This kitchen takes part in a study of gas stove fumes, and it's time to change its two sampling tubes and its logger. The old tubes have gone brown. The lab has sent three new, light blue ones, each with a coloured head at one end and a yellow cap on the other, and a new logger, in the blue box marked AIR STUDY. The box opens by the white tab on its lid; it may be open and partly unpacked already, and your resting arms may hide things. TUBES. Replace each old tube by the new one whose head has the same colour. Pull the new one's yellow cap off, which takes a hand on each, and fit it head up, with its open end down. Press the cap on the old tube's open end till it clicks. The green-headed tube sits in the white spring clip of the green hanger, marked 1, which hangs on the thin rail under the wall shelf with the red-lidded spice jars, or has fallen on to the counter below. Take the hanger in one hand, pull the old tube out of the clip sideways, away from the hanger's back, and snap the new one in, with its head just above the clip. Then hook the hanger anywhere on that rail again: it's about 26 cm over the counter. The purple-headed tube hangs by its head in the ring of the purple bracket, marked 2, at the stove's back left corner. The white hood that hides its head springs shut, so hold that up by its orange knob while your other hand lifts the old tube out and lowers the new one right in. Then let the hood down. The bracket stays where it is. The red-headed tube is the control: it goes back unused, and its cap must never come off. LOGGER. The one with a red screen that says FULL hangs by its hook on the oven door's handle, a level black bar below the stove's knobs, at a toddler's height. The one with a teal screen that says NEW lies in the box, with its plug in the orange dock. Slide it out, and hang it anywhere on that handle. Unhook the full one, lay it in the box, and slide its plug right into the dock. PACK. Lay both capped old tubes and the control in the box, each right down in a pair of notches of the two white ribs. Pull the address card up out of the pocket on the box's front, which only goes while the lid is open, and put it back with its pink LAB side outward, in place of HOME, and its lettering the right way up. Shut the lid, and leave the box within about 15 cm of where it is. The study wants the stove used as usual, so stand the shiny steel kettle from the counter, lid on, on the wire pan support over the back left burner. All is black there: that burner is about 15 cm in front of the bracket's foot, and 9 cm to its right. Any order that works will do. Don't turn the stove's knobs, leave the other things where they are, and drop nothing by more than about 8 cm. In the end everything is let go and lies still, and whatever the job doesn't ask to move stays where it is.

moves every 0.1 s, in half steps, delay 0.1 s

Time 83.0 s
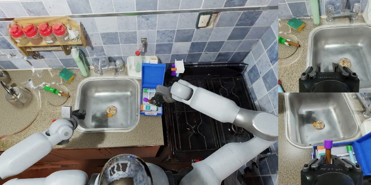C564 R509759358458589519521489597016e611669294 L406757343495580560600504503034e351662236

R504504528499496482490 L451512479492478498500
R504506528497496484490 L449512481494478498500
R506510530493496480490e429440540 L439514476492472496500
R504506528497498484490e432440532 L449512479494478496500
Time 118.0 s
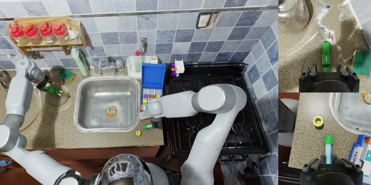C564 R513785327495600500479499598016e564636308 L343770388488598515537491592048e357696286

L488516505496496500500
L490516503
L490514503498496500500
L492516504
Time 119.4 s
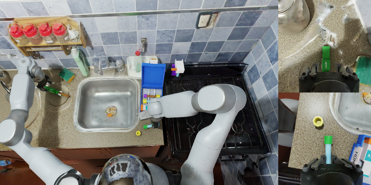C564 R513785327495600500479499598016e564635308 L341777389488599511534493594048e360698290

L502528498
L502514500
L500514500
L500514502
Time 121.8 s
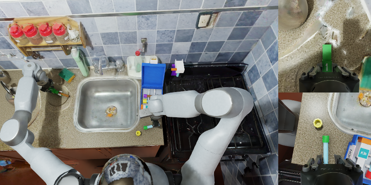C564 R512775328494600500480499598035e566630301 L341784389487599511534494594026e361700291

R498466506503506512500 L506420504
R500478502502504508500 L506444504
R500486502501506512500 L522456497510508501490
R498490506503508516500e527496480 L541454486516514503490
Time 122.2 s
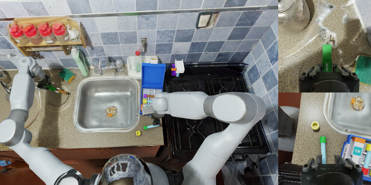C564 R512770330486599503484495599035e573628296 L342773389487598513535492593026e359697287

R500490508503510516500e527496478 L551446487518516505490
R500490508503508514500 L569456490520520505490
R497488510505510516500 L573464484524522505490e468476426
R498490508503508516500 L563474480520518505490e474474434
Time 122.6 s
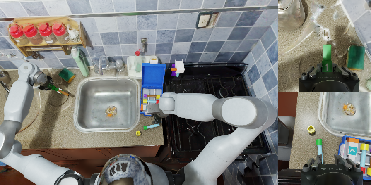C564 R511768333475597508491490599035e580629292 L352764386486595529546480587026e352695274

R498490506503508516500 L565476478518520507490
R497488510503510518500 L571474480522522507490
R498488506503508516500 L563476480520518505490
R500490508503508514500 L565476478518518505490
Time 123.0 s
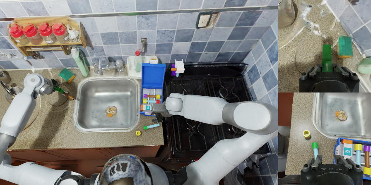C564 R510765335465593512498487599035e588632289 L364759382486589544557471577026e348692261

R498488508505510516500 L569472478520520505490
R498490508503508516500e551530479 L563474480520518505490
R498490504503508516500e551534479 L563476480520518505490
R496488508503510518500 L568474476522520505490
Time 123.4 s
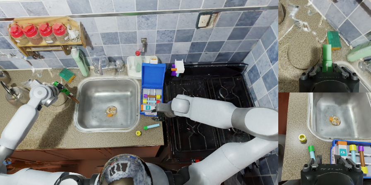C564 R510763338455588517506484598035e597636284 L375754379489581558567463564026e346693251

R496490506503508516500 L563480478518518505490
R496490508505508516500 L563482478518518505490
R495488510505510518500 L567478478522520505490
R498490506503508516500 L557482477518518505490
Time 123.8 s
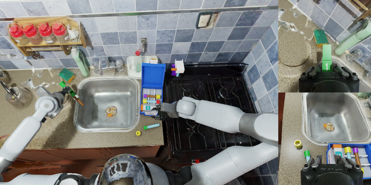C564 R509760340446581524515481597035e604642281 L387748375494571571576458549026e345693243

R498490508503508516500 L563484480518518505490
R495488510503510518500 L567480482522520505490
R496490506503508516500 L559488482516516505490
R496490506503508516500e535540480 L557488483516516505490
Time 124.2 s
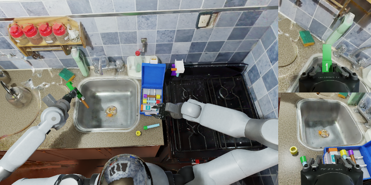C564 R508758343439574529523481595035e611647277 L399745372500561580583456533026e346693236

R495488510505510518500 L567482488524520505490e501512476
R496492508503508516500 L553492485516516503490e501514480
R492494506503506516500 L555490487516516503490
R489490511505510520500 L562478494526520508490
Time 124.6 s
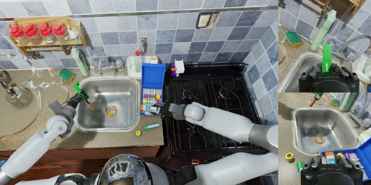C564 R507755345433565536530480593035e616654273 L410741371508548587588455516026e346694233

R494496508501508514500 L553492489516516505490
R490498505501506514500 L551496487514516503490
R483494513505510520500 L561482492524520505490
R489498509503508514500 L549494489516514503490
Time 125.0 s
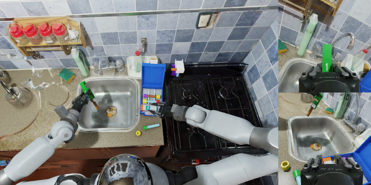C564 R505754349428555543539482590035e619660273 L422738369519535592591459497026e346694233

R486500507503506514500 L551494489516514505490
R477494515505510520500e509540513 L565484490524520507490
R484502507501508514500e509534511 L553494489516516503490
R481502509503506514500 L549494491516516503490
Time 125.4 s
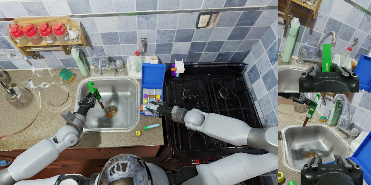C564 R502754351425546548546484587035e620666276 L432736367528524593591463482026e346693236

R475498517507510520500 L563486492524520505490
R483506509501508514500 L547496493516514505490
R482506507501506514500 L546498499514514505490
R479498519505508518500 L560488502522518505490
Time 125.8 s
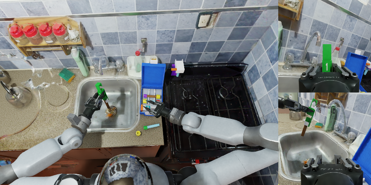C564 R498752354423535554553487584035e619670281 L443733366539512591589470466026e345693243

R481508509501506512500 L550494501516514505490
R481506509503506512500 L548500505514514505490
R477498513505508516500 L562494510520516505490e513484587
R481506511503506514500 L559498512518516505490e515480591
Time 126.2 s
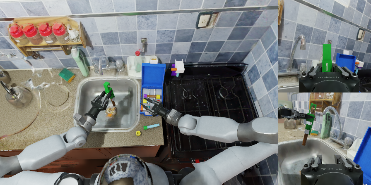C564 R495752358424524560560491580035e617675288 L456731366550501587585479452026e347693255

R479504511503506514500e494542526 L555498515518514507490
R481504515503508516500e495552522 L561496520520514505490
R481502511503508516500 L563498520518514505490
R488504505502504508500 L535500516512508503490
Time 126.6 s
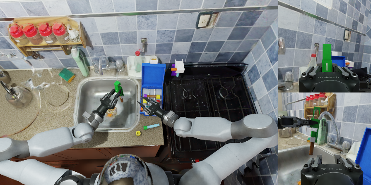C564 R491752361425514565565495576035e615682293 L469730369559492580580489440026e351691272

R488502503500502506500 L527498514510506503490
R490498507502504508500e504538500 L529498514510508503490
R490502505502504508500e506544496 L531494512510508503490
R498504508502504506500 L523498511508504502490
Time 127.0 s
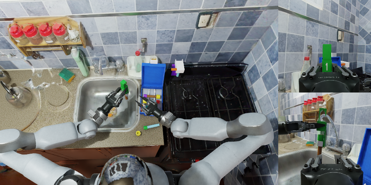C564 R489752362426510567567498574035e614688296 L476730371564488576576496435026e355691281

R498500506502502504500 L519498509506504500490
R494500504502502504500 L516496507506504500490
R494500502e507530490 L512496507506502500490
R494502502500500504500e509534487 L512496507504502500490
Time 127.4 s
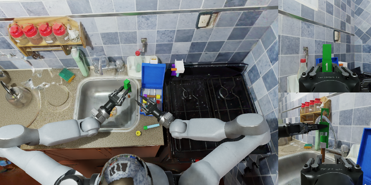C564 R488752362426507567567499574035e614692296 L479730372566486574574498433026e357691285

R500500506 L514496507504504500490
R498500504502502504500 L514496507
L506496504
Re504512492 L502496502
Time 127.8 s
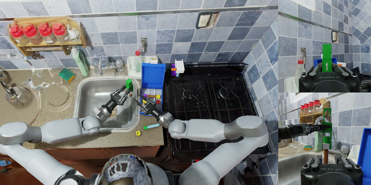C564 R488752363427505568568500573035e615695295 L482730372567485572573500432026e358692287

Re507508490 L500496502
L500496502
L500496502
L500496502
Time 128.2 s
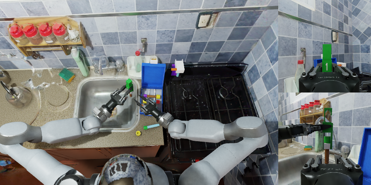C564 R487752363427505568568500573035e615696294 L482730373567485572573500432026e358692288

hold
hold
hold
hold
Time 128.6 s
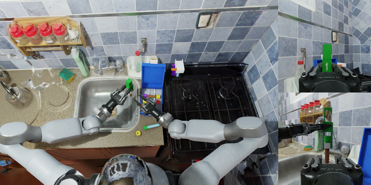C564 R487752363427505568568500573035e614697295 L482730373567485572573500432026e358692288

R483504513498500500500
R470506524
R464504526498500500500
R471506522e487526515
R483502511e498526500
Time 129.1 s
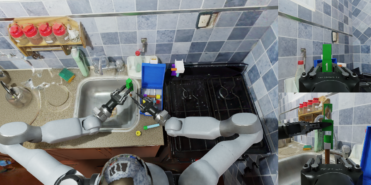C564 R482753368427506568569501573035e611698299 L482730373567485572573500432026e358692288

R489500509
R489500511
R485502511
R485502511
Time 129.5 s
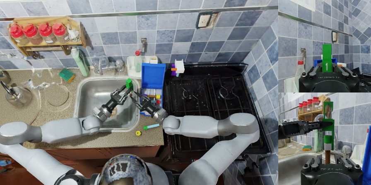C564 R480754370427506568569501573035e610701300 L482730373567485572573500432026e358692288

R487502511e496518502
R487500511e496522500
R489500509
R494500506
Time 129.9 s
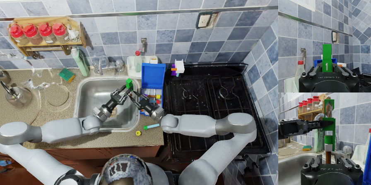C564 R478754372428506569569501573035e609704301 L482730373567485572573500432026e358692288

R494500500
hold
hold
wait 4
R500500500500500500464
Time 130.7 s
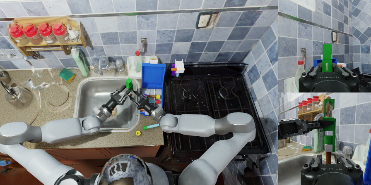C564 R477754372427506568569501573035e609704302 L482730373567485572573500432026e358692288

R500500500500500500464
R500500500500500500476
R500500500500500500485
R500500500500500500485
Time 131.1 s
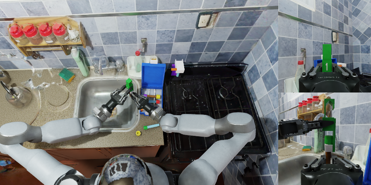C564 R477754372427506568569501573015e608704302 L482730373567485572573500432026e358692288

R500500500500500500485
R483500481
R466498464
R486500441
R513502425
R539508444e544512443
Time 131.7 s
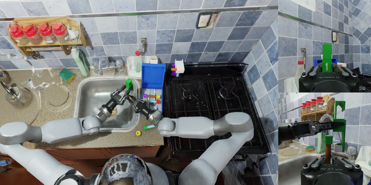C564 R477754362427506568569500573015e610706299 L482730373567485573573500432026e358692288

R532510442498496500490e542514440
R528510436500492502490
R528512432500492500490
R519512453
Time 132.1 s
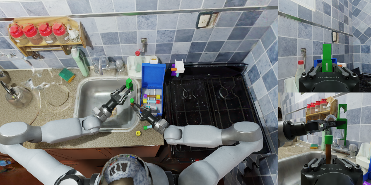C564 R482756351424506565565500576015e617707290 L482730373567485573573500432026e358692288

R513508451498492502490
R514508437500488502490e525506447
R520518429500490500490e530508438
R515510455
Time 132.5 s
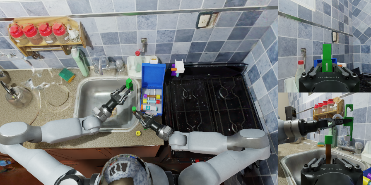C564 R484758339420506560560500580015e621706282 L482730373567485573573500432026e358692288

R511508453498492500490
R512510437500488500490
R518516433500490500490
R513512451498494500490e515500459
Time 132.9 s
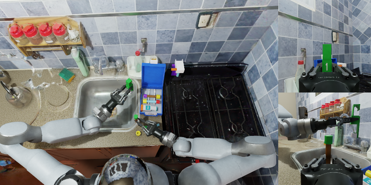C564 R487760328416505554554499584015e624706274 L482730373567485573573500432026e358692288

R510514465498496500490e510508469
R506516470
R506518472500498502490
R507518476
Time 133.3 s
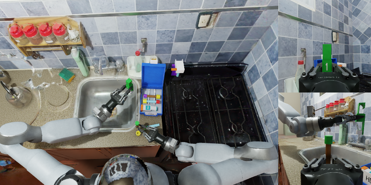C564 R488763321415505552552500585015e625707270 L482730373567485573573500432026e358692288

R505516482500498500490
R505512484
R505510486e503504484
R505510488
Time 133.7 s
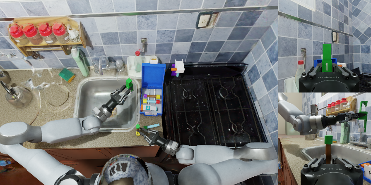C564 R488765318414505551551500586015e625708269 L482730373567485573573500432026e358692288

R505510490500498498490
R505510490
R504506494
R504504496
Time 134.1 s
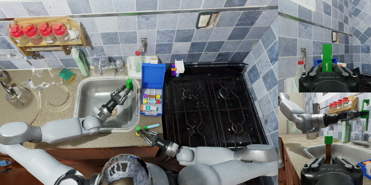C564 R488767316414506550550500586015e626709268 L482730373567485573573500432026e358692288

R502500500
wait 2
R500506502
R498510502
R496510500
